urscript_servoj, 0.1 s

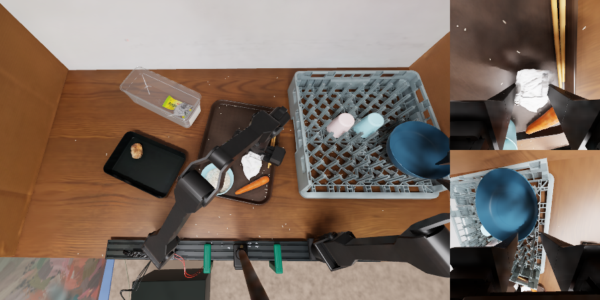R joints -61 100 96 -75 -13 30, 210 -548 214, 29 -6 -96, -96 -1 -29, 40. L joints -44 133 108 -64 0 -18, 325 -59 42, 1 0 -100, -43 -90 0, 45. Camera 63 38 798, 35 2 -94, 0 -100 -2
servoj([-1.0610, 1.7507, 1.6836, -1.3030, -0.2260, 0.5311]) # right
rq_move(137) # right
servoj([-0.7634, 2.3233, 1.8771, -1.1155, -0.0029, -0.3129]) # left
rq_move(122) # left

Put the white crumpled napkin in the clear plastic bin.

rq_move(136) # right
servoj([-0.7369, 2.3081, 2.0434, -1.2925, -0.0020, -0.2964]) # left
rq_move(165) # left
